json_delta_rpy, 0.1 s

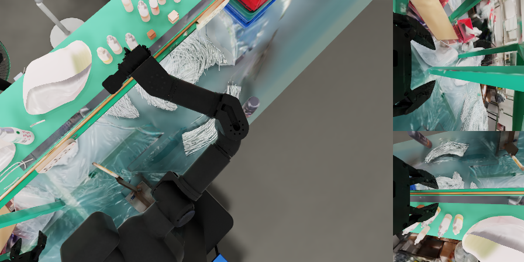R 463 -468 596, 39 -10 -92, 92 0 39, 49. L 388 436 234, 75 -33 -57, -40 -92 0, 95. Camera 21 -350 1468, 12 -11 -99, -71 -71 0

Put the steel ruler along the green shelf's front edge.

{"right": {"position": {"x": -5.7, "y": -0.1, "z": 2.6}, "rotation": {"roll": -0.1, "pitch": -0.4, "yaw": 0.0}, "grip": 0.53}}
